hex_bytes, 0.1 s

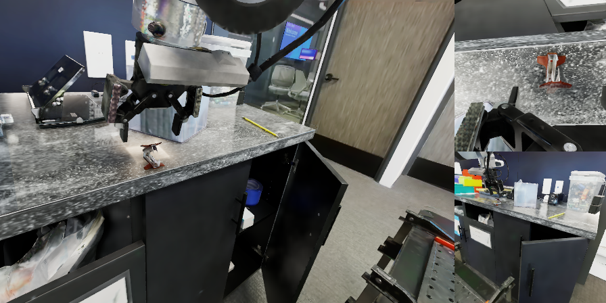R -113 159 368, -18 96 21, -78 -1 -63, 89. Camera 218, 6 42 91, 99 -14 0

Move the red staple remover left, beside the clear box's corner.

7FA7FD75880080080000A
